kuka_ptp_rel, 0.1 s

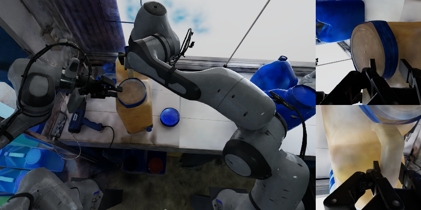R joints 25 31 24 -66 0 113 34, 551 165 394, 7 36 -93, -16 93 34, 35. L joints -34 -38 27 -146 -43 125 1, 407 197 409, 15 -80 -58, -11 57 -82, 46. Camera 57 7 1034, 44 2 -90, 6 -100 1

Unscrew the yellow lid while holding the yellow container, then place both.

R: PTP_REL {A1 0.00, A2 0.00, A3 0.05, A4 0.00, A5 -0.05, A6 -0.02, A7 0.00}
R: GRIP(0.2)
L: PTP_REL {A1 -0.13, A2 -0.02, A3 0.10, A4 -0.02, A5 -0.44, A6 0.01, A7 0.17}
L: GRIP(5.4)
